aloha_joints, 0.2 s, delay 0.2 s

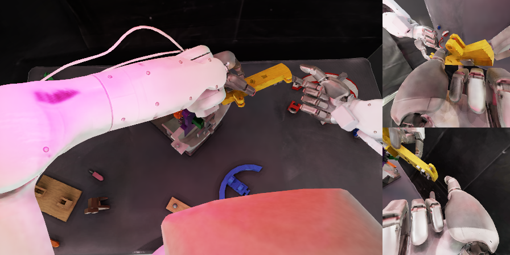R joints 68 -66 7 92 33 -6 -19, 539 -200 224, 49 84 23, -20 -15 97, 52, tips -53 -64 201, -50 -127 201, -25 -78 96, -5 -81 91, 14 -87 81. L joints 113 -18 -35 85 -12 -9 -26, 507 -69 219, -18 -62 -77, 87 26 -41, 42, tips -49 70 198, -49 123 198, -26 76 99, -5 79 94, 13 84 84. Camera 175 75 803, 37 -1 -93, -3 -100 0
[1.970, -0.318, -0.614, 1.480, -0.202, -0.160, -0.452, 0.45, -0.049, 0.070, 0.198, -0.049, 0.123, 0.198, -0.026, 0.076, 0.099, -0.005, 0.079, 0.094, 0.013, 0.084, 0.084, 1.180, -1.153, 0.117, 1.597, 0.573, -0.097, -0.324, 0.55, -0.053, -0.064, 0.201, -0.050, -0.127, 0.201, -0.025, -0.078, 0.096, -0.005, -0.081, 0.091, 0.014, -0.087, 0.081]

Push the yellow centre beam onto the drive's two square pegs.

[1.900, -0.355, -0.521, 1.429, 0.150, -0.240, -0.421, 0.31, -0.050, 0.070, 0.198, -0.049, 0.123, 0.198, -0.026, 0.076, 0.099, -0.005, 0.079, 0.094, 0.013, 0.084, 0.084, 1.186, -1.130, 0.119, 1.590, 0.574, -0.106, -0.324, 0.58, -0.053, -0.064, 0.201, -0.050, -0.126, 0.201, -0.025, -0.078, 0.096, -0.005, -0.081, 0.091, 0.014, -0.087, 0.081]
